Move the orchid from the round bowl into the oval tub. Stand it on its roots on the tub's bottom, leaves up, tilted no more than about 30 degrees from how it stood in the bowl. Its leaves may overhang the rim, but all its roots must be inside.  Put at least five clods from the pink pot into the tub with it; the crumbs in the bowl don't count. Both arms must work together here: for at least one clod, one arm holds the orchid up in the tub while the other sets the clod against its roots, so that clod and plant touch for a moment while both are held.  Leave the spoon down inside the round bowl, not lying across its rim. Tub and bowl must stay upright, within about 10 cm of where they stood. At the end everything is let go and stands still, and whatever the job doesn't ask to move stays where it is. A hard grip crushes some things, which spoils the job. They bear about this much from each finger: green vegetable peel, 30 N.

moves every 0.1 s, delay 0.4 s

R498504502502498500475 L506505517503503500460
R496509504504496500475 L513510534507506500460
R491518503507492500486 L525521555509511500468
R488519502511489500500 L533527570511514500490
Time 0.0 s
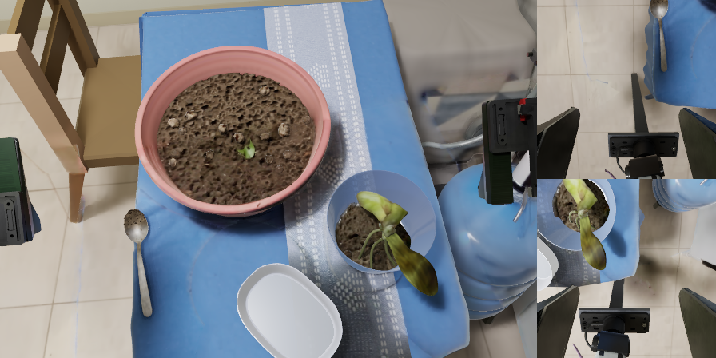C564 R567626315497588546600500507087 L421625304498587548600498508087

R483522501514485501500 L537531578512515499494
R480524504516483501500 L538531581513515499500
R477530505516481501500 L539529581514516498500
R476532506516479501500 L541528581514517498500
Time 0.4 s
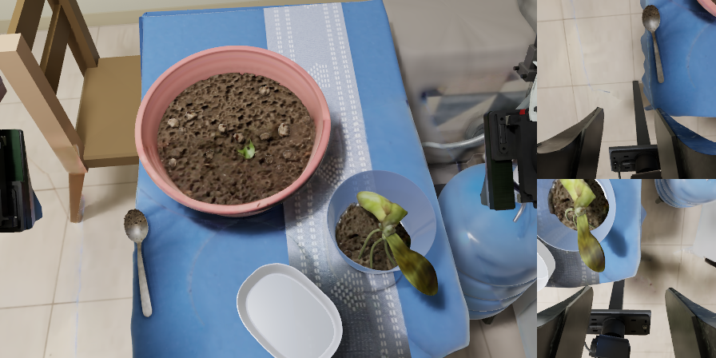C564 R567634315495590544600501508063 L425630312501586551600499499042

R475532506517478502500 L541529579514518498500
R476531506517478502500 L542531577513520499500
R476528505515484501500 L540530574513519499500
R477524505512490501500 L539527571513517499500
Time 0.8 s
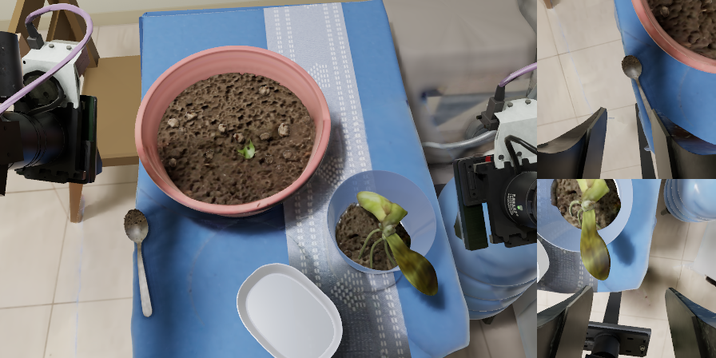C564 R562648311487587548598502522063 L436643335510582556599499483039

R479517506510494501500 L533521561512512498500
R482512506508498501500 L529517552510508499500
R486507505507500501500 L522512539507505499500
R489503503506500501500 L518508530506504499500
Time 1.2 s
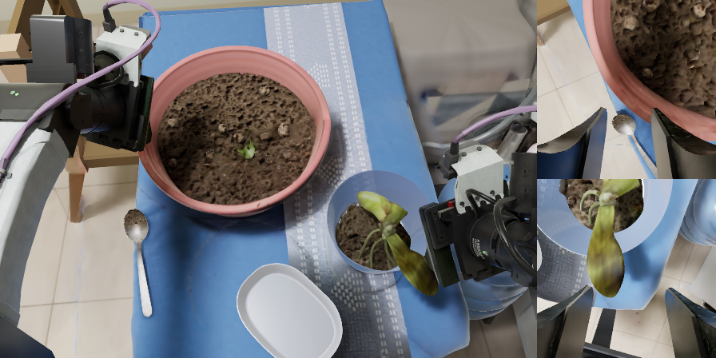C564 R556664308478584550593502538063 L447659356520580557595499468039

R495498504506501500500 L512502519505503499500
R498494504505502500500 L508497513504502499500
R499493504505502500500 L507494511504502499500
R499493503504502500500 L507494510504502499500
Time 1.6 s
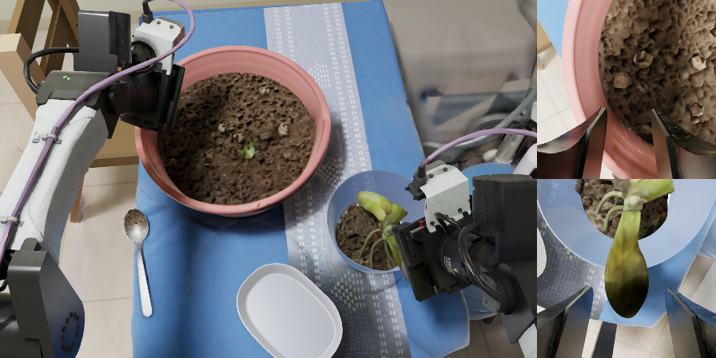C564 R550671307474582550590502544063 L454668369524577559592500461039

R499493503504501501500 L507496509503502499500
R499493503504501501500 L507497508503502499500
R499494502503501501500 L506497507502502499500
R499497502 L505498504
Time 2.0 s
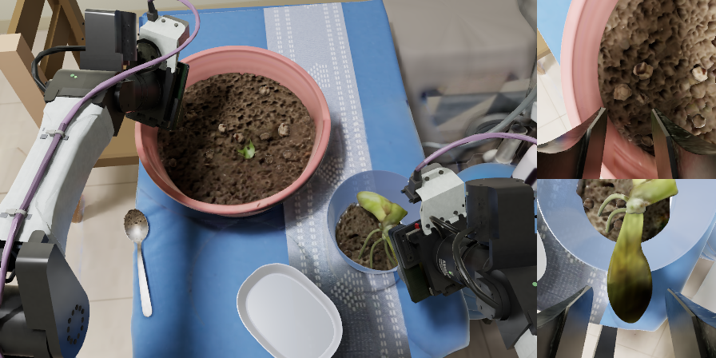C564 R549672307474582552590502543063 L454669371525576560592501461039

R500499501 L503499502
hold
hold
hold
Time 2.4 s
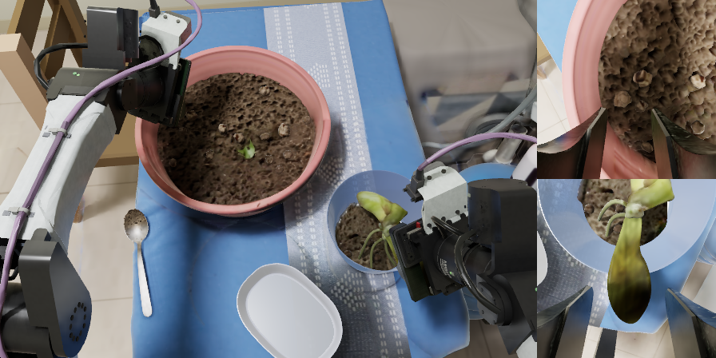C564 R549670308474580554591501542063 L455668373526575561592501460039

hold
R501502499 L504505501501508505500
R502505498 L508509503501516509500
R502507496500501500500 L512512506502522511500
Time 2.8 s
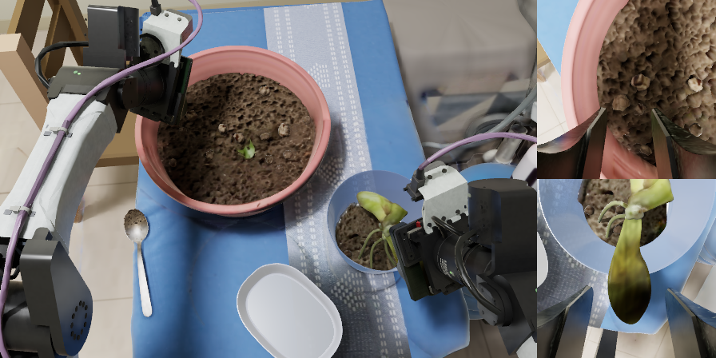C564 R549670308474580555591501542063 L456668374527574561591501460039

R503508495 L514513505501524512500
R503507496501502500500 L511513501499521511500
R504506497 L509512500498517510500
R503506497 L504509496497511507500
R503506497 L501508492496506504500
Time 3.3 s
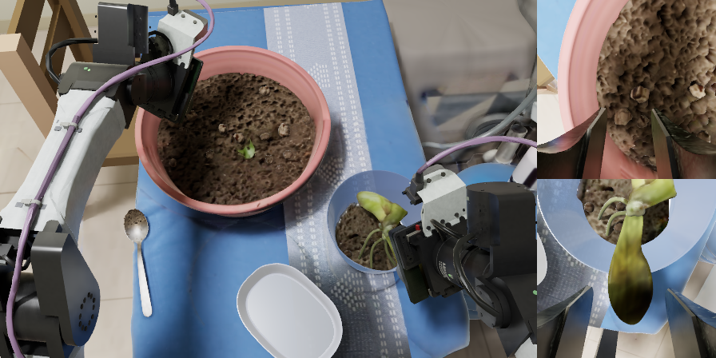C564 R549672307474580554591501542063 L459670377530574560584509447039

R503503499 L498506490496503502500
R503501500 L498505491496502501500
R503500501 L498514491494501501500
R502500501 L497522491492500502500
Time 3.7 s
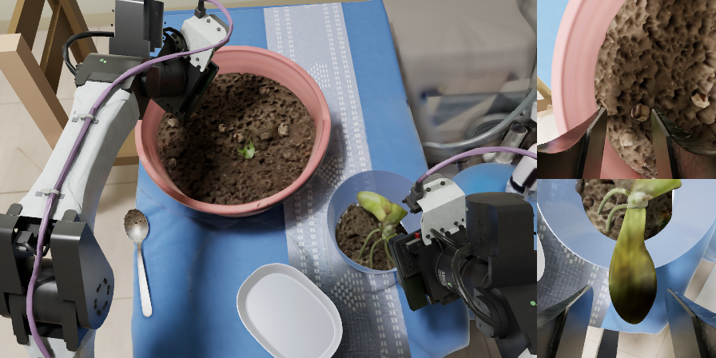C564 R549674305474580554591501542063 L462672380533575557574517435039

R503509501 L497526491492500502500
R503518501502501500500 L497528492492500502500
R502522498501501500500 L498523493493500502500
R501519498500500500500 L497521493493499501500
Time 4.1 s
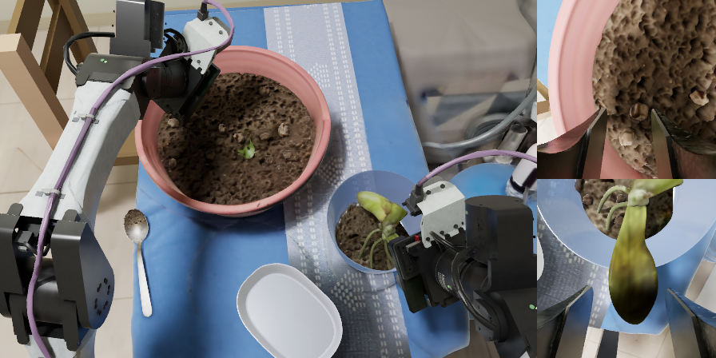C564 R549675305474580555591501542063 L463672379534576556572517433039

R501507503 L497516493494499501500
R500501504 L498511493495499501500
R500500503 L498507493496499501500
L498505494496499501500
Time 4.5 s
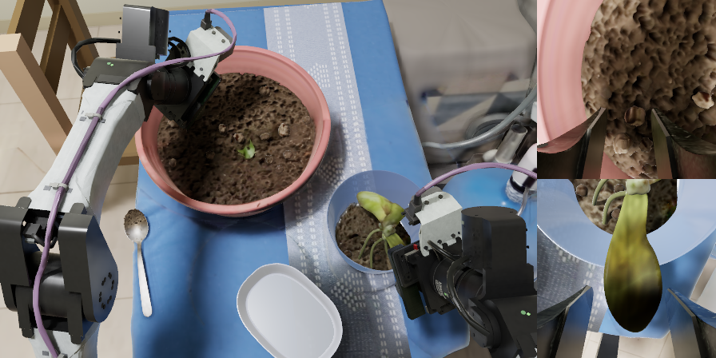C564 R550681303475580554591502541063 L462678379533578552572515432039

L498505494496499501500
L498505494496499501500
L498505495497499501500
L498504496
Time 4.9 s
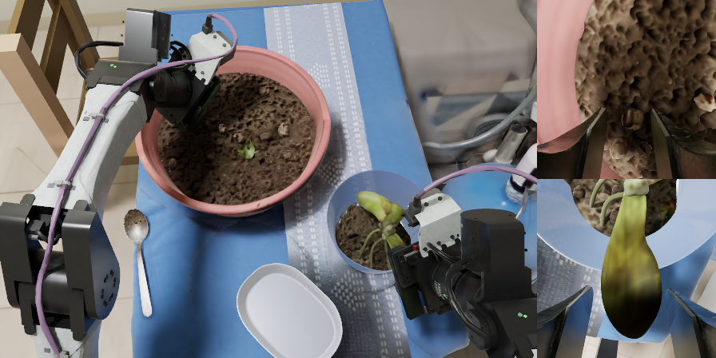C564 R550682304475579555591501541063 L462680379533579551572514432039

L498504497
L498504497
L498504497
L498504497
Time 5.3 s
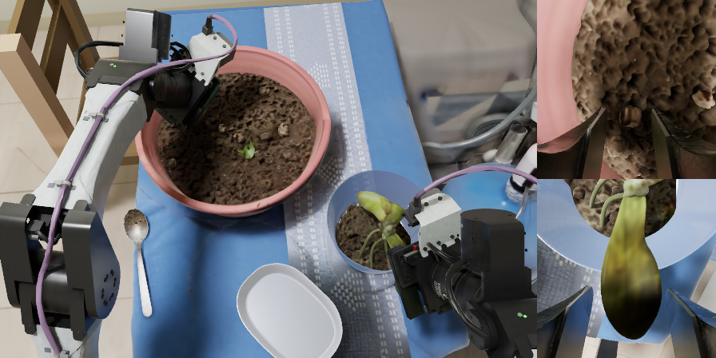C564 R550682304475579555591501541063 L462681378533580550572513432039

L498504497
L498503498
L499503498
L499503498
L499502499
L500502499
L500502499
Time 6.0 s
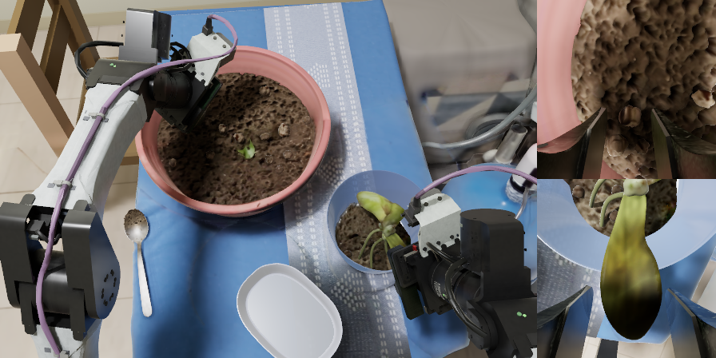C564 R550683304475580555591501540063 L462681378533580550572513431039

L500502499
L500502499
L500502499
L500502499
L500502499
L500502499
R500500500500500499494 L500502499499500500494
R500500500500500499494 L500502499499500500494
R500500500500500500487 L499502500500500500487
R500500500500501500487 L498501501500500500487
R500500500500500500487 L498501501500500500487
R500499500500500500487 L497501501500500500488
R500500500500500500487 L497501502501500500489
R499499500500500500487 L498501502501500500491
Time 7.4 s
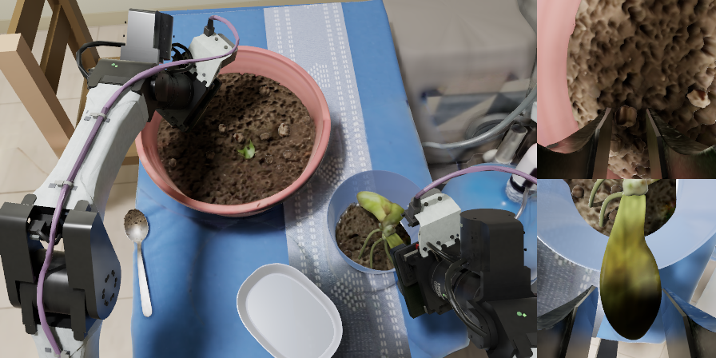C564 R550683304475580555591501540051 L463681377533581549572512431026

R499500500500500500487 L499501501501500500494
R500500500500500500487 L500501501501500500494
R501500500500500500494 L500501501501500500504
R501500500500500500494
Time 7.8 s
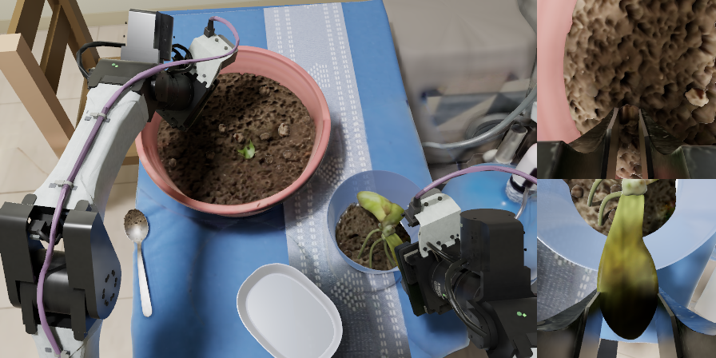C564 R550683304475580555592501540041 L463681377533581548572511431017

R500500500500500500494
R499500500500500500504
hold
hold
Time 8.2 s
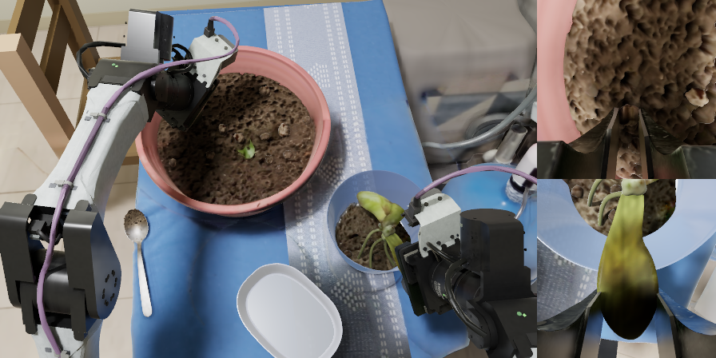C564 R550683304475580555592501540041 L463681377533581548572511431017

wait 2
R500486497498501500500 L499486502504500499500
R499472494496501500500 L500471502507500499500
R498450495496501500500 L501456501510500498500
R496435496497501500500 L502440499514499497500
R485435488497497500500 L509436479515499497500
R476443477496493500500 L516432463516500496500
R462469459496484501500 L525433448513502492500
R454488448496479501500 L534436444511504489500
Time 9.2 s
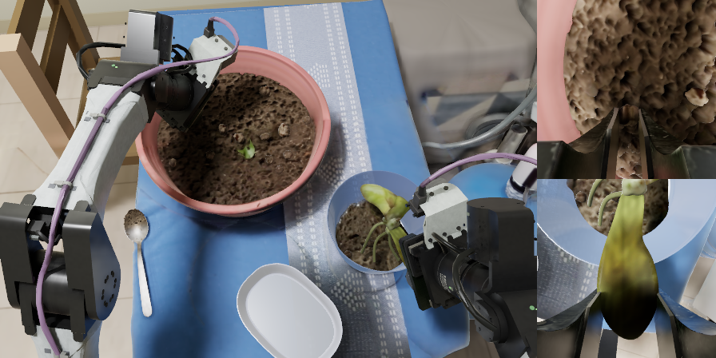C564 R550673305476580555592500540041 L463681376533581548572512431017

R454509445497479501500 L536445440507504487500
R458520449498482501500 L536455436504504486500
R470530461498489500500 L537460433502505484500
R475528473499493501500 L538462430500505483500
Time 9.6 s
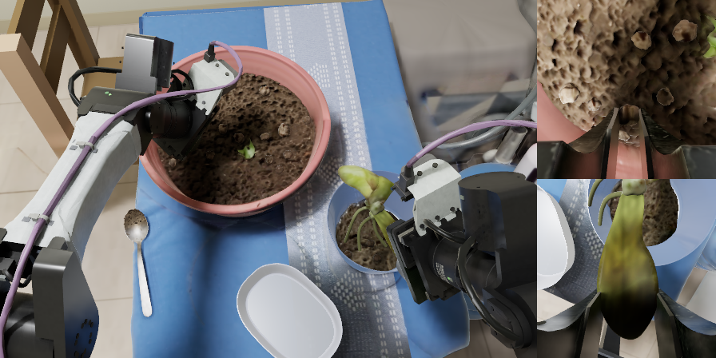C564 R540656301468578553585499552041 L465676359532583546571511431017

R482519486502497502500 L540462429496507480500
R486511492503498503500 L540468419489509478500
R491502499503501504500 L538479419484511477500
R494496502503502504500 L535484420483511476500
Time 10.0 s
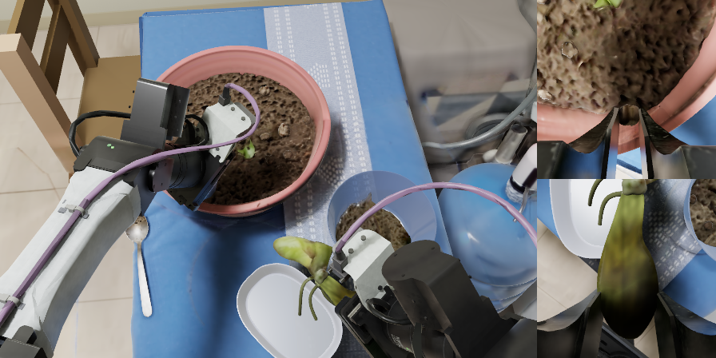C564 R527664283458581540569500572041 L473672336539582541569503428017

R496494503503502504500 L533491427486508481500
R496494502503501504500 L531497433489506485500
R497494501502501503500 L529497445494505488500
R497495501502501503500 L526495459498503489500
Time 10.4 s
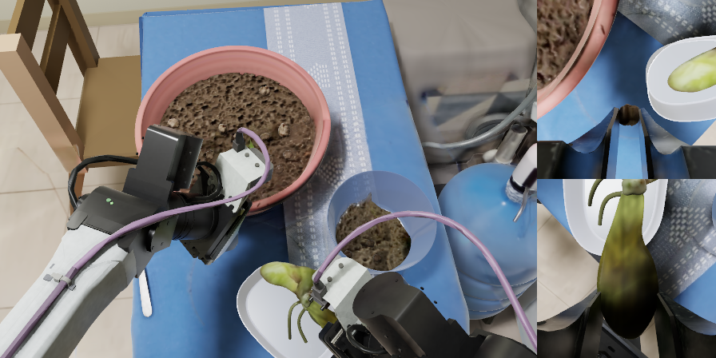C564 R524670279457582537566500575041 L483670313554580527562483423017

R498496501502501502500 L522490475502501489500
R498496501 L520486485504501489500
R499498500 L516480496505500489500
L515477502506500489500
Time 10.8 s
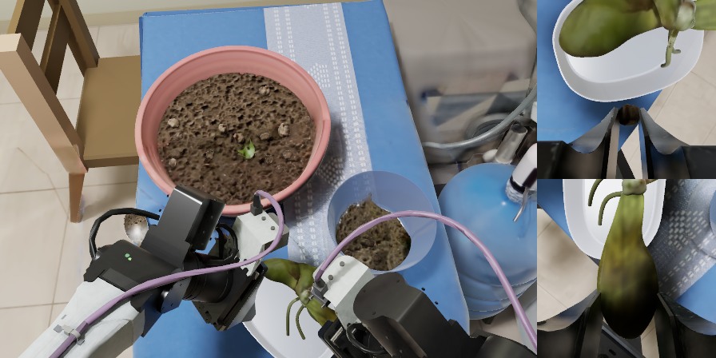C564 R523670280456581539567500575041 L489678290559580508556466424017

L514475505507500490500
L513476504507501490500
L513476504507501490500
L512476504507501490500
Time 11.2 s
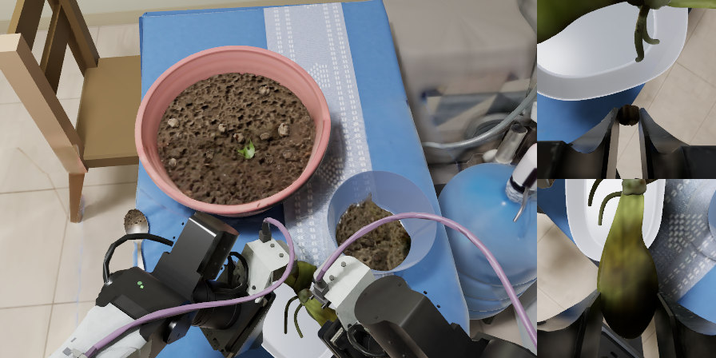C564 R523669280455580540567500574041 L492682283560580504555462426017

L511479503506502491500
L508485501504502494500
L505493500502501497500
L503496500
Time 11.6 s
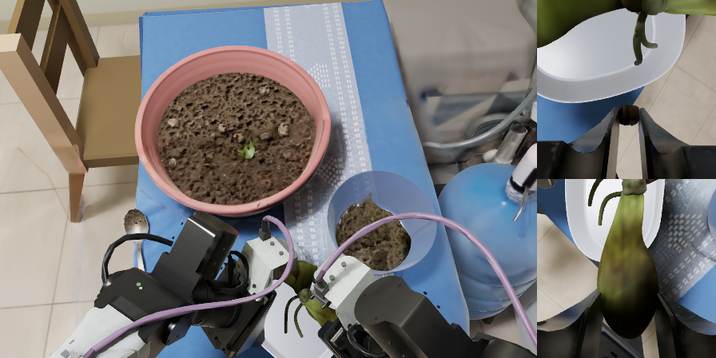C564 R523669280455580540567500574041 L493680284562578506555462425017

L501497501
L500498501
hold
hold
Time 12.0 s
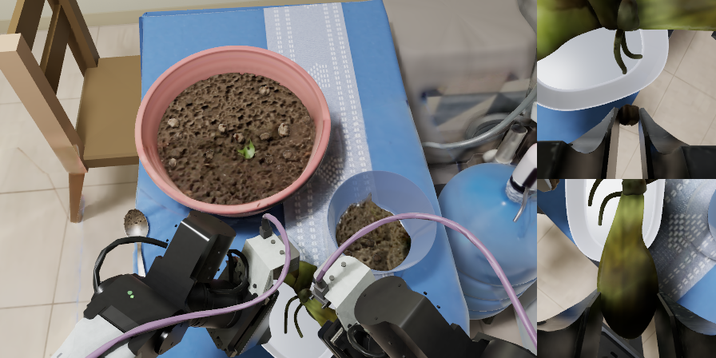C564 R523669280455580540567500574041 L495676284566574508552462423017

hold
R501511500501500501500 L506510504497500504500
R502522500 L512521507495499507500
R504533499 L514531508492499511500
R504536499499500499500 L511538508491499513500
R501523501 L506537508492498513500
R498510502 L503535508493498512500
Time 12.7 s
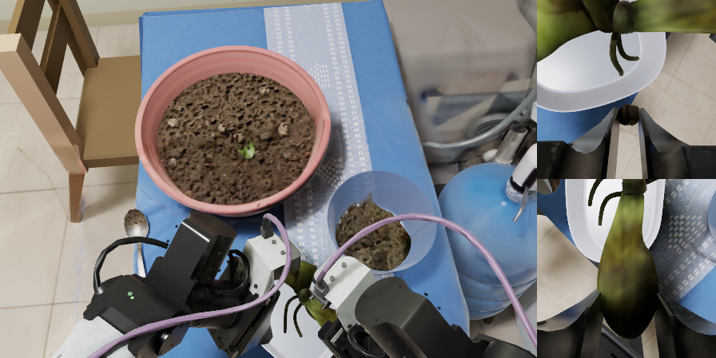C564 R523670280455579541567500574041 L496676284566574507551462423017

R496501504 L500525506496498509500
R498500503 L498516505499498507500
R499504502 L498509504500499505500
R500508501500499501500 L498507504500499504500
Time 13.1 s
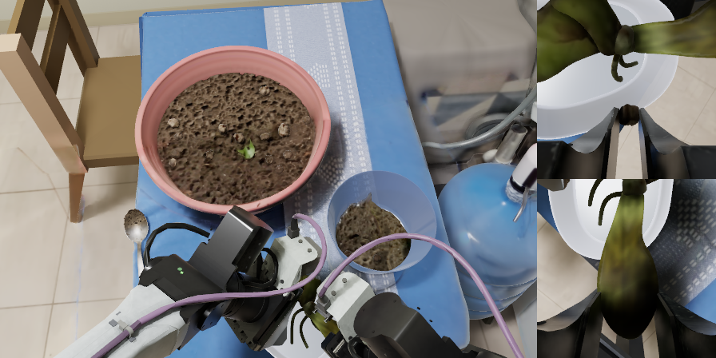C564 R525680278457581539567500574041 L500686285559581498554459427017

R500511500 L497507504500499504500
R501512499499499500500 L497508504500499504500
R500507499 L498511503498499506500
R499504500 L499514503497499506500
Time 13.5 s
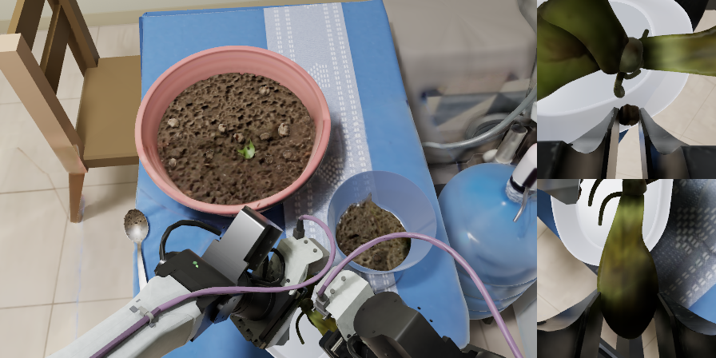C564 R524680279455579541567500574041 L501689285556583496556459428017

R499502500 L502512502497499505500
R500502499 L502509501497500504500
R500503499 L504506501498500502500
R500503499 L504505501
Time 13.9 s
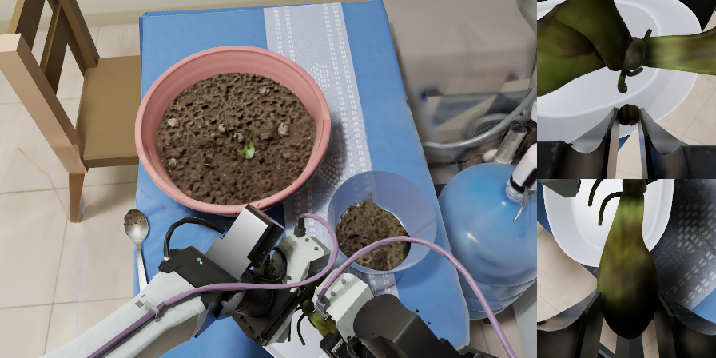C564 R524683279455580541568500574041 L501691286554584497557461428017

R500502499 L502504500
R500501499 L501503500
R499501499
R499501498
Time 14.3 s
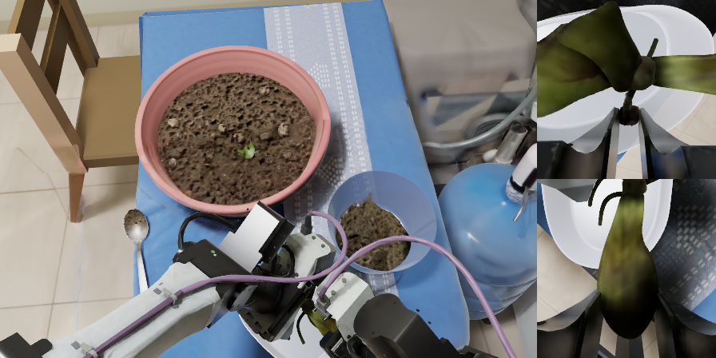C564 R524683279455579541568500573041 L502694288551586495558461429017

R499501498
hold
hold
hold
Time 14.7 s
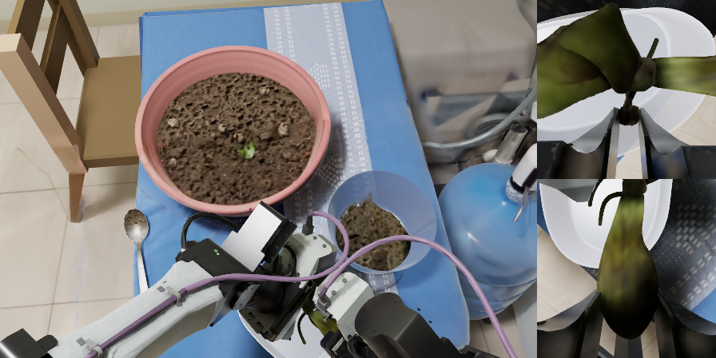C564 R524683280455580541568500574041 L502694288551586495559461429017

hold
hold
L501500500
L502501501
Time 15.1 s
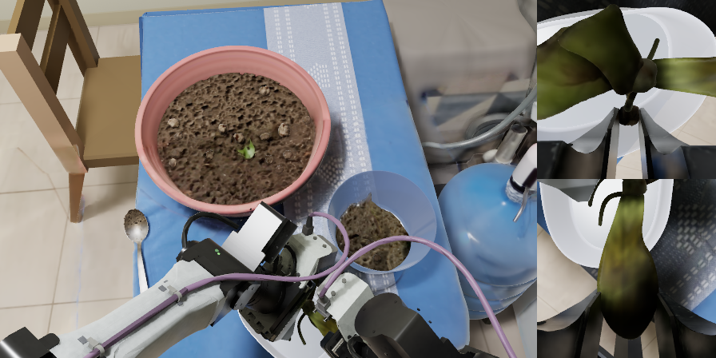C564 R524684279455580541567500574041 L502695288551586494559461429017

L502501501
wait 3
R500500500500500500518 L501500500500500500514
R500500500500500500518 L501500500500500500511
R500500501500501500513 L501500500500500500508
R501500502
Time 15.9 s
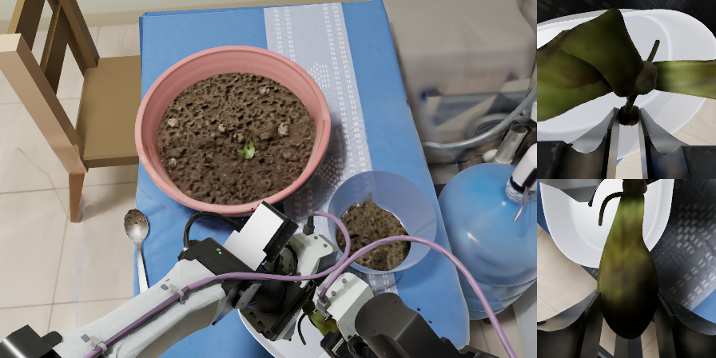C564 R524684279455580541567500574041 L503695288551586494559460430017

R502500502
R502500502 L498500499
R501500502 L498500499
R501499502
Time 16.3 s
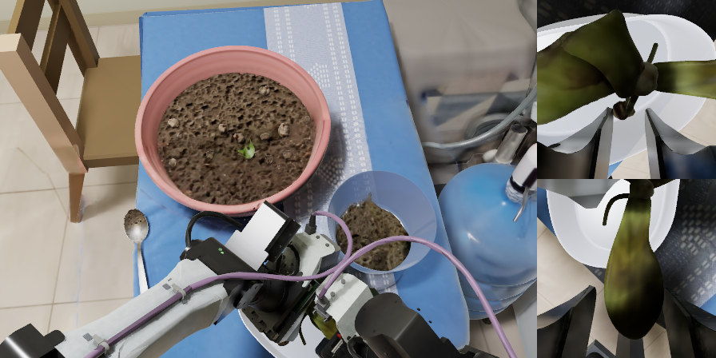C564 R524684279454580539567502575058 L503695288551586495559461429028

R503485500504501502500 L496488497502500497500
R505471498507501506500 L495477496504501494500
R503454500512500511500 L486466489505501492500
R501442503515499515500 L476459482505502492500
R496444520513502513500 L461458479504501493500
R493450535511504510500 L450461479502501495500
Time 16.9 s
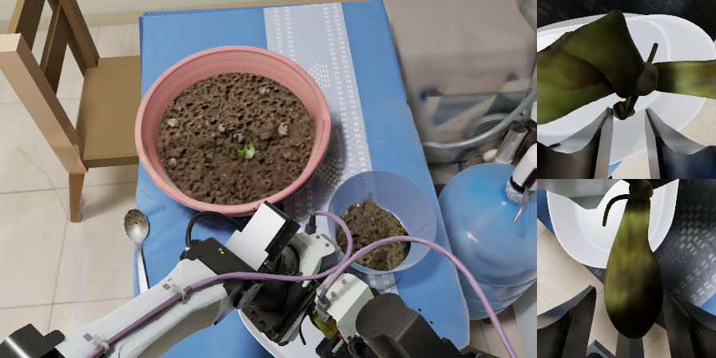C564 R524682279453578541567501574058 L503694288551586495558461429028

R486467557507506505500 L449473490505491499500
R477477571506506504500 L455484499508482503500
R473482581506507503500 L458496508511476506500
R471479585508507504500 L458501518512470508500
